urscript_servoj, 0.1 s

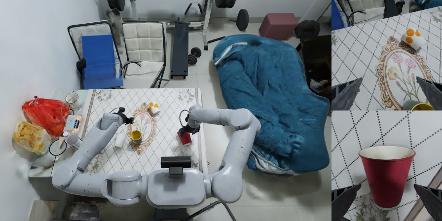R joints 13 -63 -51 -90 150 43 -18, 375 -107 78, -15 16 -97, 31 -93 -21, 82. L joints 69 -16 -60 -112 -90 51 20, 456 289 194, 55 -16 -82, -28 -96 0, 83. Camera -103 35 1315, 48 0 -88, -1 -100 -1
servoj([0.2198, -1.0939, -0.8897, -1.5643, 2.6259, 0.7501, -0.3195]) # right
rq_move(2) # right
servoj([1.1994, -0.2744, -1.0438, -1.9584, -1.5657, 0.8974, 0.3512]) # left
rq_move(0) # left

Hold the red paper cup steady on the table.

servoj([0.1953, -1.1067, -0.8918, -1.5487, 2.6158, 0.7372, -0.3107]) # right
